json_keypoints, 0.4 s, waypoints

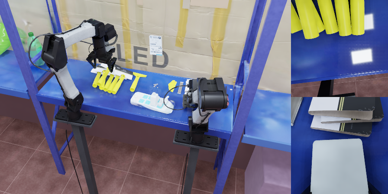R 252 -254 14, 72 13 -69, 18 -98 0, 42. L 217 221 180, 8 0 -100, -15 -99 -1, 98. Camera -869 -285 979, 74 19 -65, 24 -97 0
{"right": {"points": [166.2, -270.0, 95.8, 246.7, -223.8, 13.6, 257.6, -284.8, 13.4]}, "left": {"points": [207.4, 220.8, 299.2, 207.8, 162.6, 178.9, 225.8, 278.9, 180.2]}}

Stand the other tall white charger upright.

{"right": {"points": [177.5, -256.2, 135.8, 254.5, -225.3, 46.0, 258.8, -271.8, 45.9]}, "left": {"points": [207.4, 220.7, 299.2, 207.7, 162.3, 178.9, 225.8, 279.0, 180.2]}}
